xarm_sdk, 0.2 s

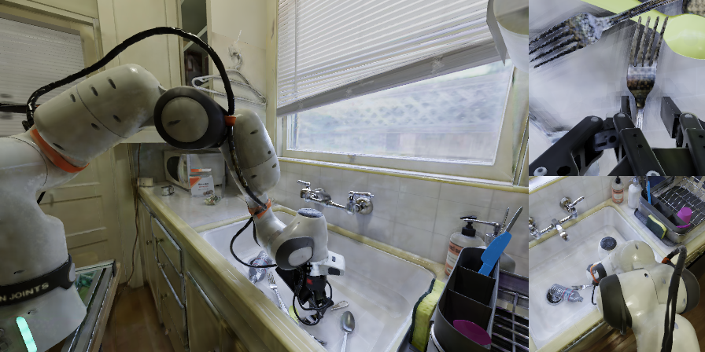R 645 -89 22, 14 2 -99, 1 100 2, 30. Camera 240 -533 566, 44 88 -18, 90 -44 0
arm.set_servo_cartesian([645.3, -89.4, 22.3, 178.7, 8.1, 179.1])
arm.set_gripper_position(308)

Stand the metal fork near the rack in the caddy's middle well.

arm.set_servo_cartesian([656.1, -92.1, 17.5, 180.0, 9.7, 179.7])
arm.set_gripper_position(303)
